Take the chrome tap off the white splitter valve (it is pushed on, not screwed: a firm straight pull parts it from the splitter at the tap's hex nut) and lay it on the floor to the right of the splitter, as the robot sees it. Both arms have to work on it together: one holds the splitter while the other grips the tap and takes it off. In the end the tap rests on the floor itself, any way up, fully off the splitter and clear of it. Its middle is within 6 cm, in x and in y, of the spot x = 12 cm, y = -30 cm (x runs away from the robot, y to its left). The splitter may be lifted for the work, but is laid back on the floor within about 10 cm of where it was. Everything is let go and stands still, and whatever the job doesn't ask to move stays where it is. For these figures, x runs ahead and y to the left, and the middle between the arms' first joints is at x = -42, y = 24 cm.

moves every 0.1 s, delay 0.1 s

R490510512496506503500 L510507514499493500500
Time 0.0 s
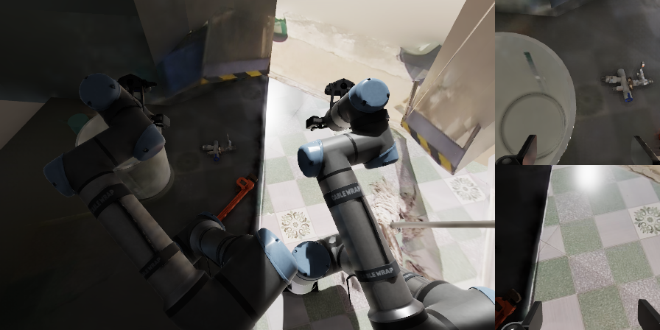C557 R567664392499588547600501500087 L423661388497588548600502501087

R481520524492512506500 L520513527497485499500
R465537542485522510500 L536525548495474499500
R453549557479530514500 L548535565493464498500
R443560567475535517500 L558545577493457498500
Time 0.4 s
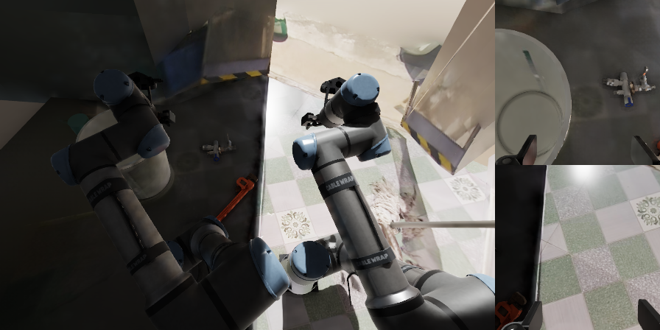C557 R563669397500591541599505491087 L426664394493589545599502511087

R437566573473539518500 L564551584492453499500
R433571574472540519500 L566558587492451499500
R432573574471541519500 L568565588492449499500
R430576572471542519500 L566574586492448499500
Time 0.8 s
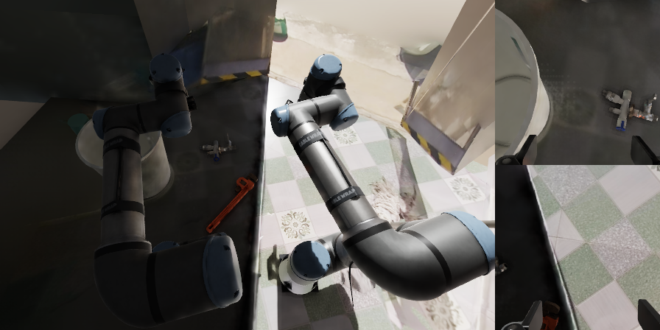C557 R548684413495598521590513459087 L439675412481592533589501546087

R430578571471542519500 L563580582492448500500
R429580568471542519500 L556589573491449500500
R428582566471542519500 L549596566491449499500
R427584560471542520500 L538605554490450499500
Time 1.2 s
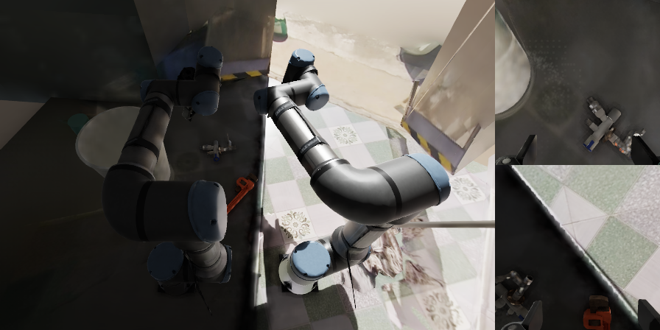C557 R531702430484599500568511428087 L453693433472595516561505579087

R427587555471542520500 L529612544490450499500
R428589545471541519500 L516616529490451499500
R429590536472540519500 L507617517491452499500
R439579523475535516500 L499602506492458499500
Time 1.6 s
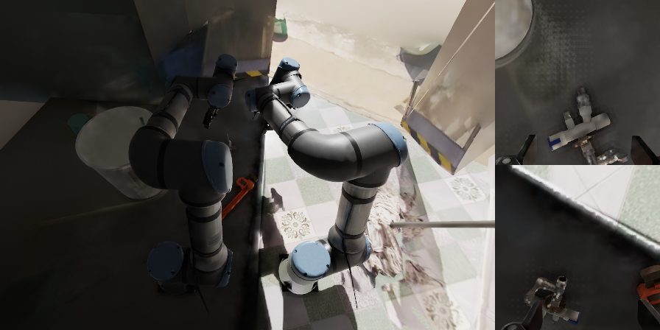C557 R513723442465593485538499408087 L460719444471596496524512596087

R449569513479530514500 L494587498493464499500
R465547506486520510500 L494560496495475499500
R479531501491513506500 L495538496497485499500
R488517500495507503500 L497521497498492500500
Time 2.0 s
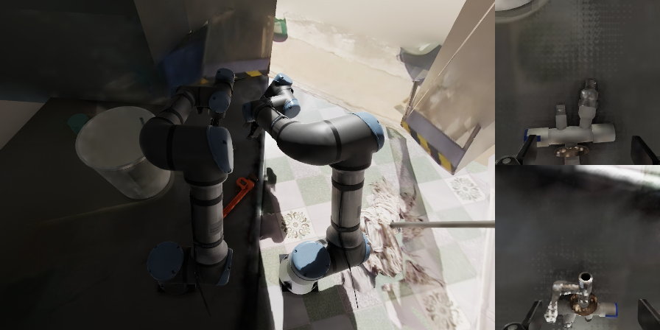C557 R500740446450584480514485402087 L460740445475595482494517598087

R494509499497503501500 L498511499499496500500
R497504499 L499506500
R498502499 L499503500
hold
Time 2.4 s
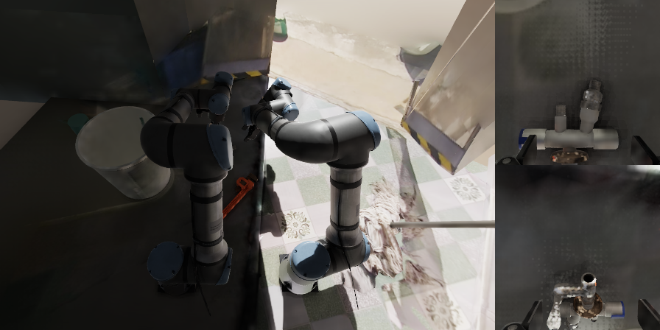C557 R498743446448583479511482402087 L459744445476595480490518598087

hold
hold
hold
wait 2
R493509496501500500460 L496511495
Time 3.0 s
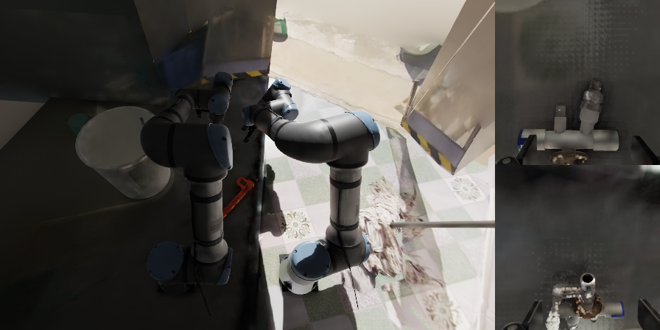C557 R497743446448583479511481402087 L459744445477595479489519598087

R485519491501500500460 L492523491
R478531488501500500460 L488535487
R473540486 L486544486
R474541487500500500473 L487545487
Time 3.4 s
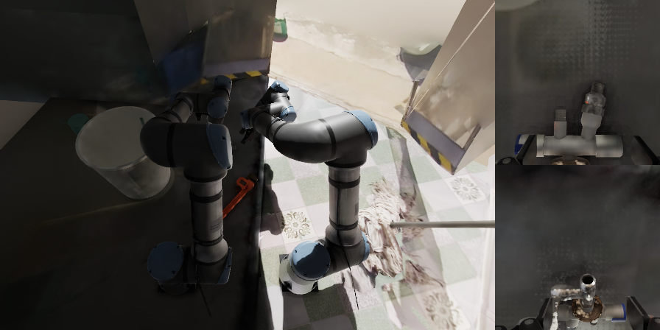C557 R494746445448583479511482402063 L458749443477595480489518598087

R476539489499500500488 L488544489
R480532491 L490536491
R484526493 L492529493
R489518495500500500460 L495520495500500500460
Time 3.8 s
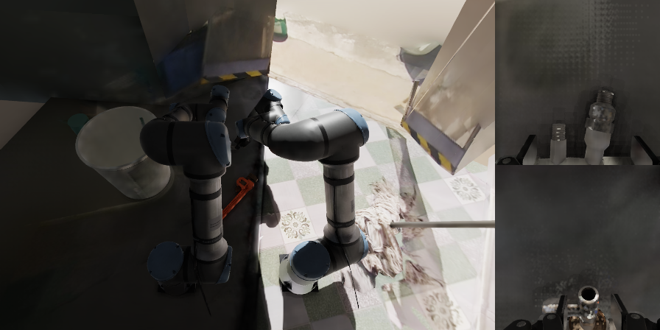C557 R489755442448583479511482402044 L455758441477595480489518598087

R494511496500500500460 L497512497500500500460
R497507497500500500460 L498507498500500500460
R499504498 L499503498
R500503498500500500473 L499502499500500500460
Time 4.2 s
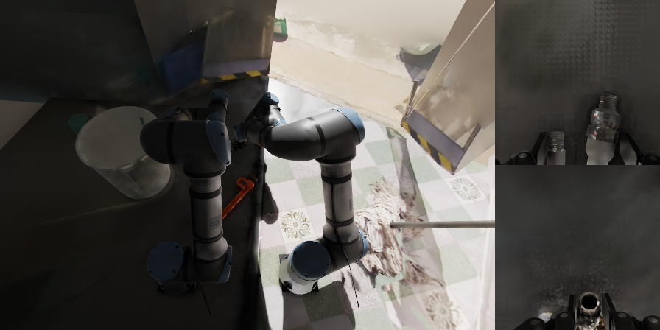C557 R487758441448583479511482402025 L454762440477595480489518598068

R500502498500500500477 L499501499500500500460
R500502498499500500478 L499501499500500500460
R500502499499500500478 L499501499500500500460
L499501498
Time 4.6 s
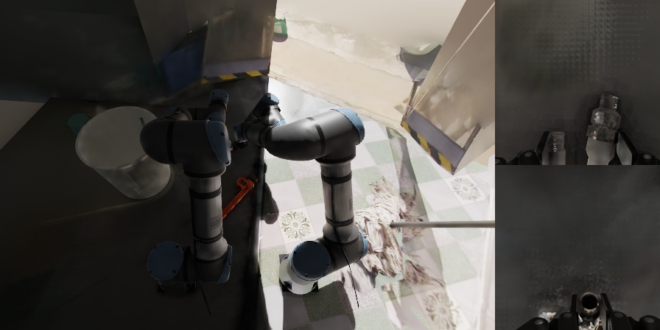C557 R486759441448583479511483402022 L454762440477595480489518598065

L499501498
L500501499
L500501499
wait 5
R503500499
R504500499
R507500500
R510500500
R517499501
R523499501
R528498502
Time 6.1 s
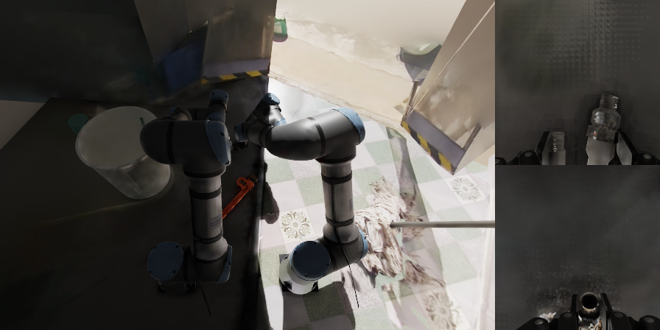C557 R487759441448583479511482402022 L454762440477595480489518598065

R530496503
R525496503
R518496503
R511497502
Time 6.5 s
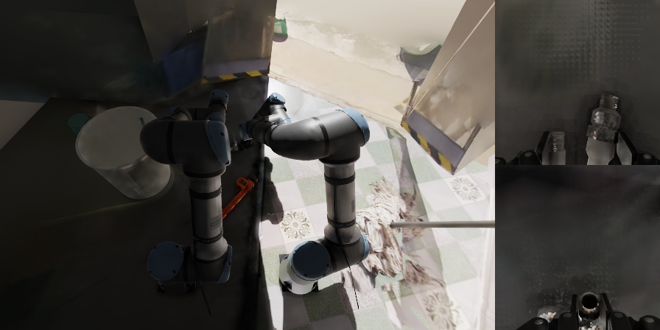C557 R494759441448583478511481402022 L454762440477595480489518598065

R506497502
R503497502
R502497502
R501497501
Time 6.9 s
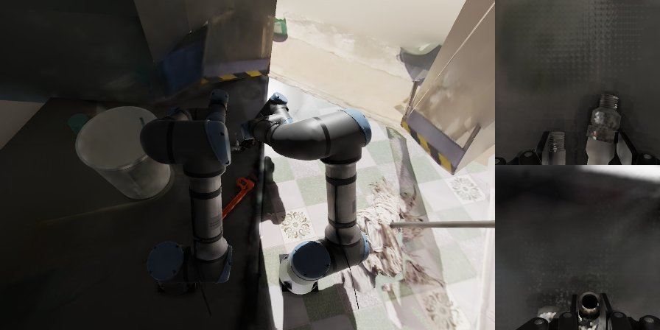C557 R496759442448583478511481402022 L454762440477595480489518598065

R501497501
R500498501
hold
hold
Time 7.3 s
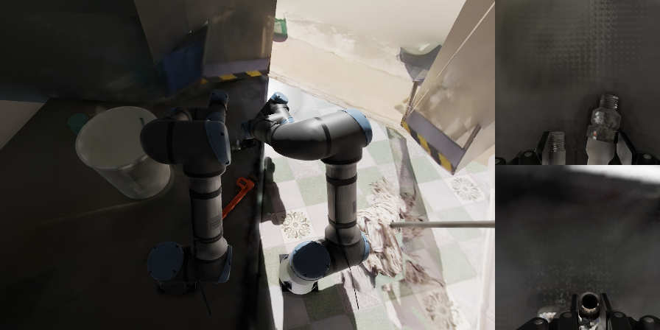C557 R497758442448583479511482402022 L454762440477595480489518598065

hold
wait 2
R515495497501500500490 L500501499499500500522
R531490495502500501490 L500501499499500500522
R559484491503500501490 L500501499499500500522
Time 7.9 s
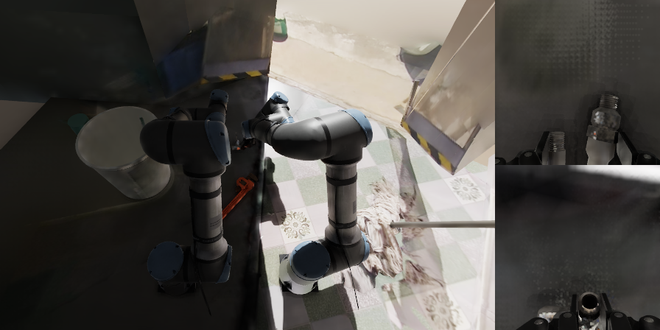C557 R497758442448583479511482402022 L454762440477595480489518598065

R582481487503500502490 L500501499499500500522
R600481485504500502490 L501493501500500500517
R611482483504500503490 L503485503
R617484481505500503490 L507471507
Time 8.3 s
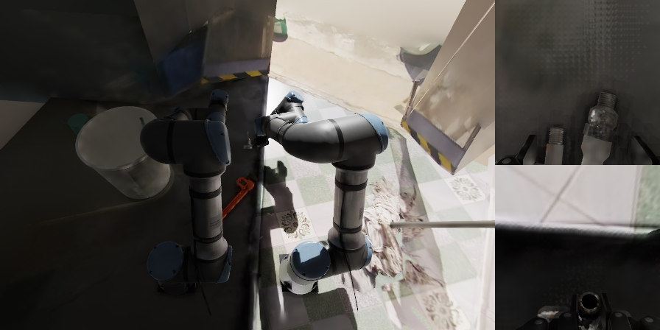C557 R515753440447583481511485402022 L454763439477595479489519598087

R619486481505500503490 L511457509
R621489480505500503490 L514448511
R621491480505500503490 L515442512
R622494480505500502490 L513448511
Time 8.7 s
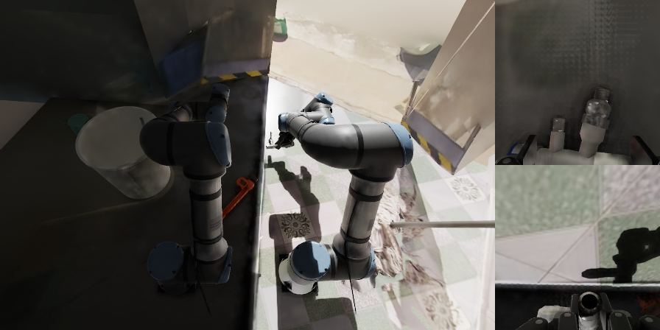C557 R539750438445582484512489401022 L455756441477595479489519598087

R622495481506500502490 L511454509
R622497481506500502490 L508468506
R622500481505500503490 L505479504
R622504480505500503490 L503487503
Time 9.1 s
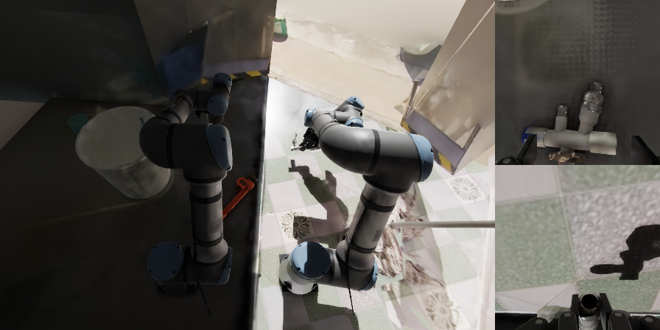C557 R572748434443581488512494401022 L458744443477595479489519598087

R623506480505500503490 L502493502
R621511480504500502490 L502495501
R619514481503500502490 L501497501
R610520482
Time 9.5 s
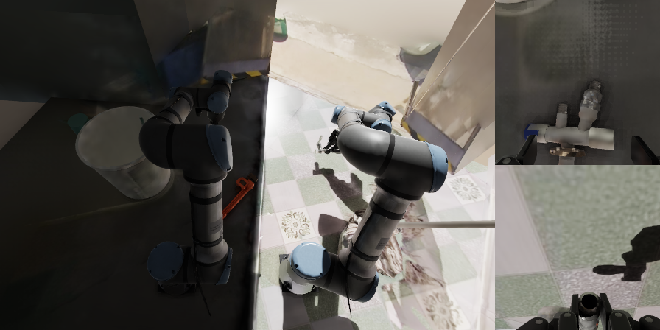C557 R602749431441580492512498401022 L459742444477595479489519598087

R600524483
R583529486
R567532488
R547531491
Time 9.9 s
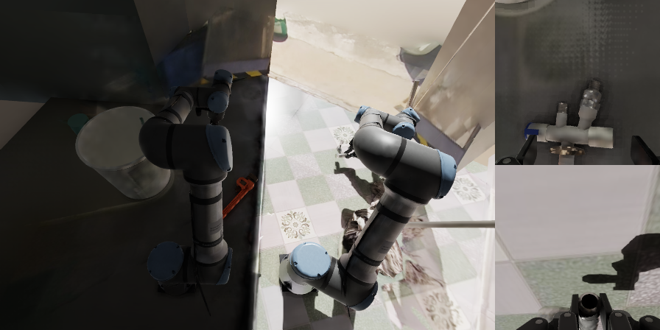C557 R624753428440580493512500401022 L459741444477595480489518598087

R531529494
R518522496
R510515497
R505509498
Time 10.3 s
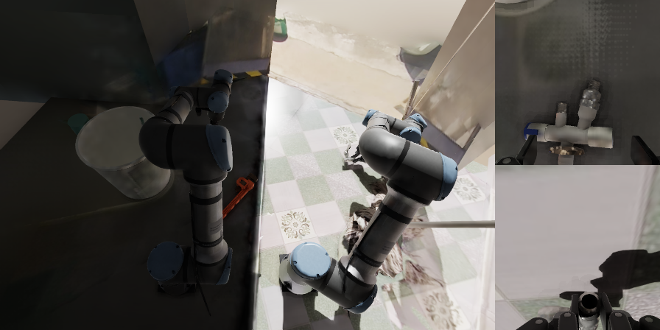C557 R635760426440580493512500401022 L459741444477595480489518598087

R503505499
R501503499
hold
hold
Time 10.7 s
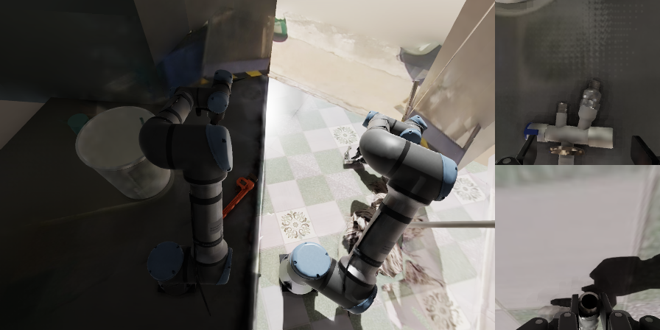C557 R636763426440580493512500401022 L459741444477595480489518598087

hold
hold
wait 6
R500499501500500500530
R500500501500500500530
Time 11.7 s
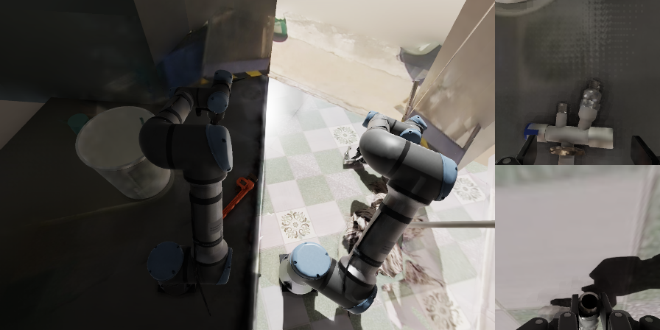C557 R636762426440580493512500401022 L459741444477595480489518598087

R500500500500500500530
R501500501500500500530
R505494501500500500521
R509488501500500500505
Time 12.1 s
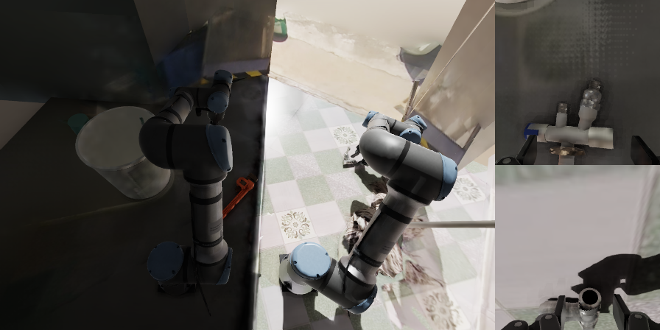C557 R636762426440580493512500401050 L459741444477595480489518598087

R516474501
R522463501
R523452501
R523445501
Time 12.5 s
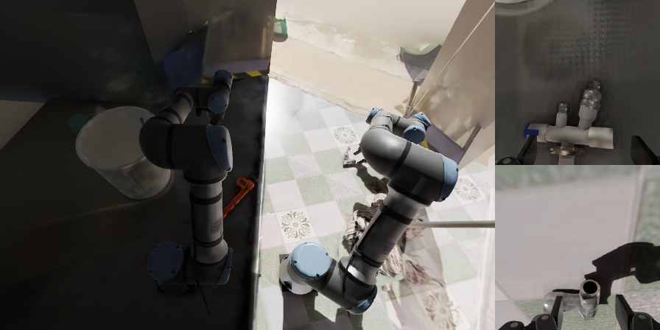C557 R639757427440579492512500401052 L459741444477595480489518598087

R518450501
R514456500
R509470499
R506481499
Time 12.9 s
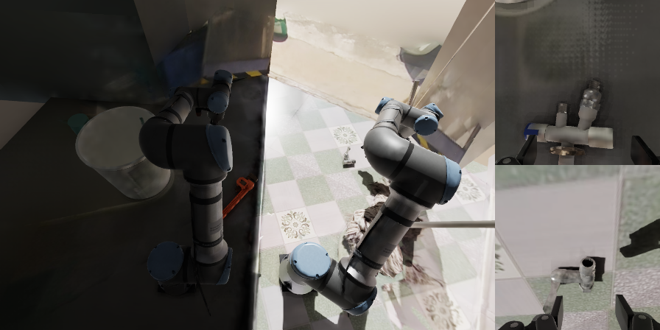C557 R643745427440579492512500401052 L459741444477595480489518598087

R503489499
R502495499
R502497499
R502499499
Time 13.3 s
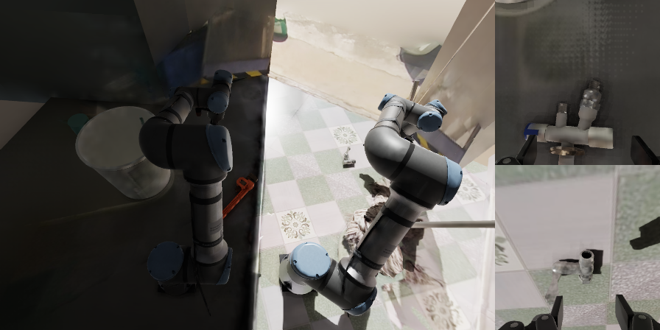C557 R644742427440579492512500401052 L459741444477595480489518598087

hold
hold
hold
hold
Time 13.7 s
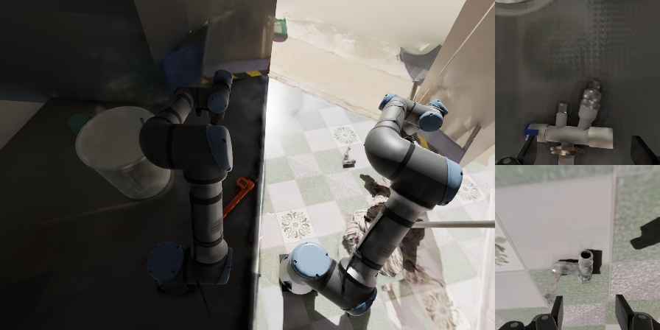C557 R644741427440580493512500401052 L459741444477595480489518598087

hold
hold
hold
hold
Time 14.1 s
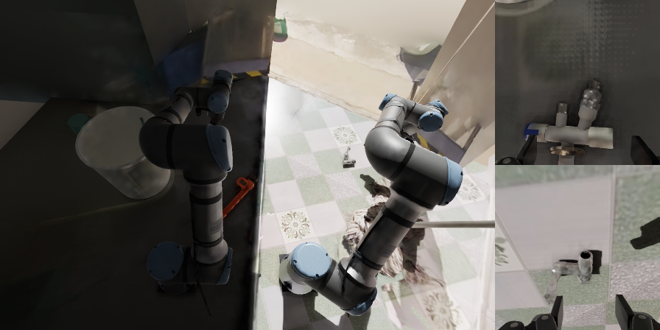C557 R644741427440580493512500401052 L459741444477595480489518598087

hold
hold
hold
hold
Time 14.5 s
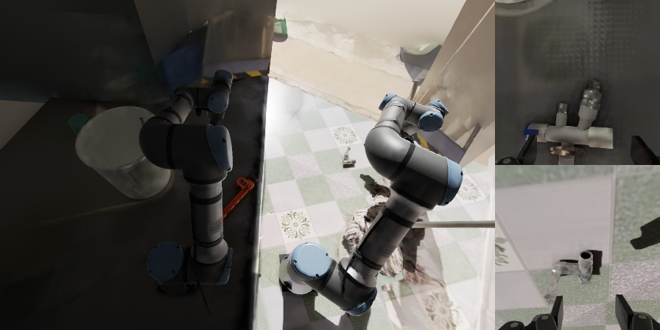C557 R644741427440580493512500401052 L459741444477595480489518598087

hold
hold
hold
hold
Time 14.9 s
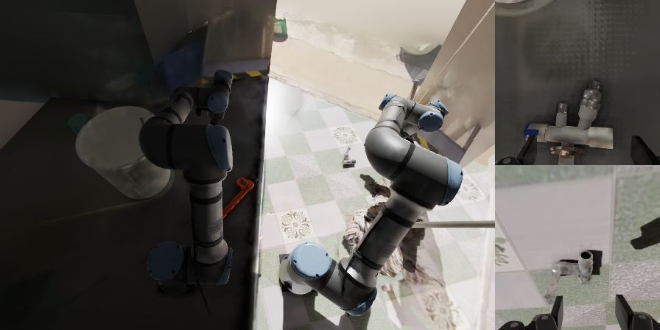C557 R644741427440580493512500401052 L459741444477595480489518598087

done
